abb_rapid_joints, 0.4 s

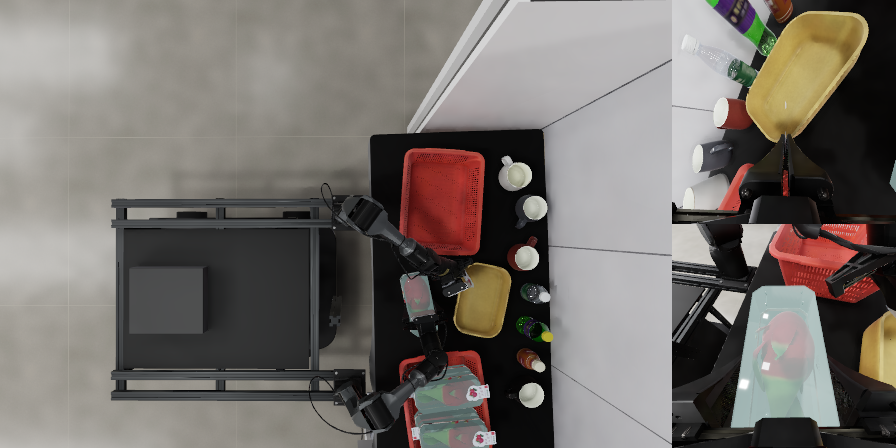R joints 29 99 -57 58 53 -108, 225 -1 87, -14 72 -68, 98 19 0, 85. L joints -37 91 -58 32 24 9, 362 101 106, 62 -21 -75, -76 -40 -51, 0. Camera -14 244 2011, -2 1 -100, 100 -1 -2
T_ROB_R: MoveAbsJ [28.8,98.8,-57.1,58.5,52.6,-107.8], vmax, fine, tool0;
T_ROB_R: g_MoveTo 84.6;
T_ROB_L: MoveAbsJ [-37.4,90.5,-57.7,32.0,24.5,9.5], vmax, fine, tool0;
T_ROB_L: g_MoveTo 0.2;

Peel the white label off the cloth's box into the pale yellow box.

T_ROB_R: MoveAbsJ [29.2,99.0,-57.3,58.1,52.8,-107.3], vmax, fine, tool0;
T_ROB_R: g_MoveTo 74.5;
T_ROB_L: MoveAbsJ [-33.8,102.0,-71.5,16.3,24.4,10.2], vmax, fine, tool0;
T_ROB_L: g_MoveTo 0.0;
